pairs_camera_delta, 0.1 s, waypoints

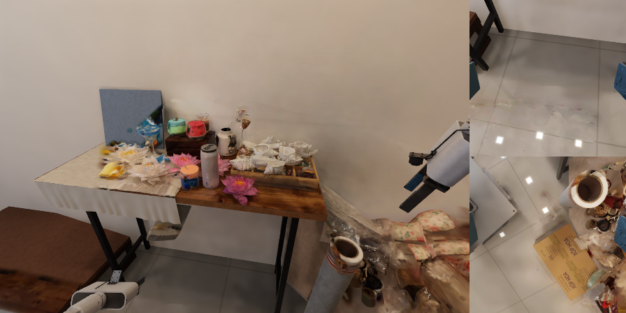R 431 96 502, -19 78 60, 66 -35 67, 94. L -407 475 781, 0 25 97, 100 1 0, 94. Base. Head 0 28. Camera 523, 0 -88 -47

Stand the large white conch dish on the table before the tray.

R: position x=-1 y=+0 z=+1 rotation rx=+0.0 ry=-0.3 rz=-0.1 | L: position x=+0 y=-1 z=+0 | base forward=+18 left=-8 turn_left=+1.2
